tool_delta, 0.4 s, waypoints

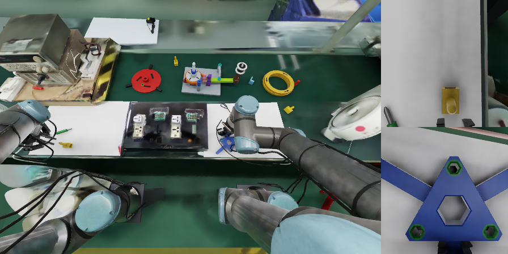R 197 734 255, 0 100 0, -98 0 -18, 16. L -668 658 197, 0 100 0, -3 0 -100, 20. Camera 753, 0 93 38, 100 0 0

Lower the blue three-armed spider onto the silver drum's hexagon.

R496499429500500501484 L500500500500500500501
